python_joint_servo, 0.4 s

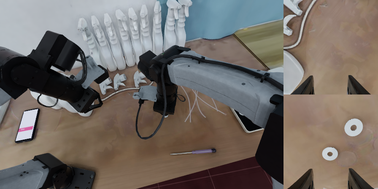R joints 48 124 103 -68 0 -38, 280 1 56, 0 -1 -100, 100 -7 0, 40. L joints -17 67 60 -64 5 12, 231 225 160, 28 -17 -94, -50 -86 1, 40. Camera 42 -1 552, 50 17 -85, 18 -98 -9
right.servo_j([0.842, 2.172, 1.793, -1.195, 0.008, -0.663])
right.gripper.move(0.040)
left.servo_j([-0.293, 1.176, 1.040, -1.111, 0.082, 0.216])
left.gripper.move(0.040)

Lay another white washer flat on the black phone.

right.servo_j([0.843, 2.172, 1.771, -1.185, 0.007, -0.637])
left.gripper.move(0.039)
